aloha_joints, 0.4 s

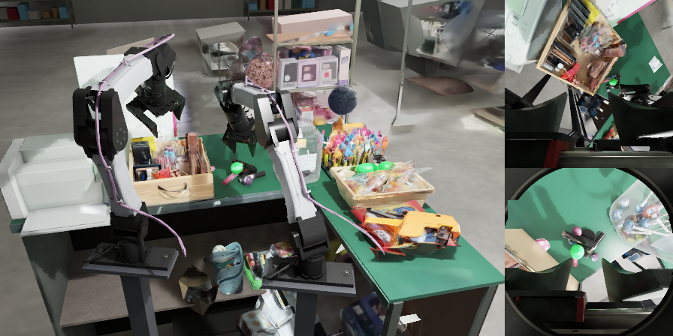R joints 33 130 122 -62 25 46, 445 0 113, 48 -19 -85, -31 -95 4, 65. L joints -7 79 88 -70 -17 -62, 307 213 256, 50 23 -84, 78 -54 31, 87. Camera -804 -187 771, 86 11 -50, 13 -99 0
[-0.118, 1.378, 1.538, -1.225, -0.291, -1.087, 1.00, 0.575, 2.278, 2.129, -1.084, 0.433, 0.804, 0.75]

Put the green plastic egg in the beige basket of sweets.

[-0.126, 1.360, 1.534, -1.218, -0.313, -1.094, 1.00, 0.597, 2.332, 2.165, -1.037, 0.473, 0.849, 0.75]
